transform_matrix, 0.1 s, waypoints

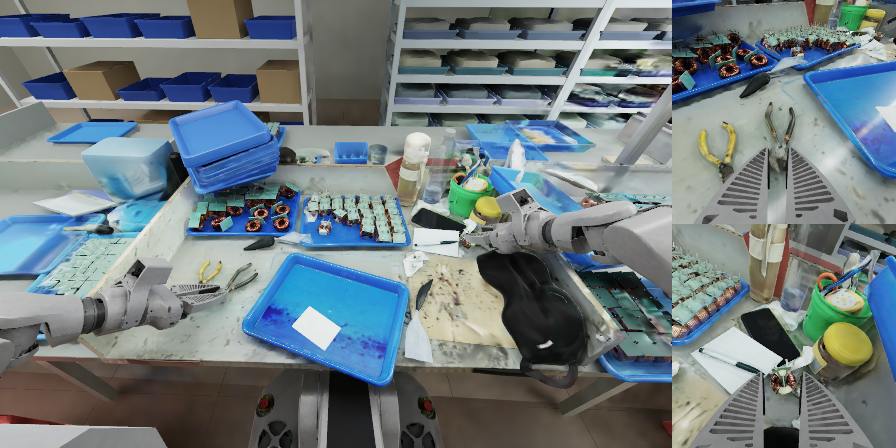R 444 -358 69, 72 10 -69, 34 -91 22, 47. L 278 320 18, 62 -45 -64, -59 -81 1, 24. Base. Camera -109 27 580, 75 1 -66, 1 -100 0
right matrix: 0.606 0.343 0.718 0.444 0.395 -0.913 0.102 -0.358 0.690 0.222 -0.689 0.069; gripper: 0.047
left matrix: 0.525 -0.587 0.616 0.278 -0.373 -0.809 -0.453 0.320 0.765 0.008 -0.644 0.018; gripper: 0.024
base: 0.000 0.000 0.000

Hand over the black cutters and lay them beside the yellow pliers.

right matrix: 0.607 0.340 0.719 0.447 0.393 -0.914 0.100 -0.360 0.691 0.222 -0.688 0.070; gripper: 0.049
left matrix: 0.517 -0.595 0.615 0.280 -0.382 -0.804 -0.456 0.320 0.766 0.001 -0.643 0.018; gripper: 0.052
